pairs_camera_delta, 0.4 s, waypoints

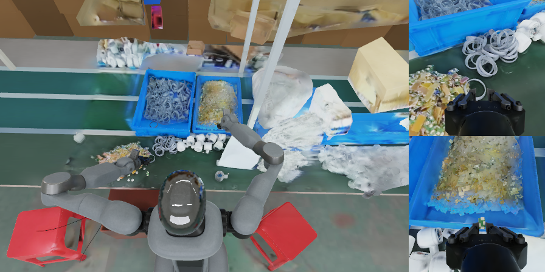R 126 -57 1594, -6 9 99, 100 -3 6, 15. L -371 153 1509, 22 -5 97, 92 35 -19, 25. Camera 1427, 2 -54 -84

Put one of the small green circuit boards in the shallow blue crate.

R: position x=+20 y=-12 z=+7 rotation rx=-1.0 ry=+1.3 rz=+0.5 grip=-15 | L: position x=-2 y=+26 z=-1 rotation rx=-0.1 ry=+0.8 rz=+1.4 grip=+1
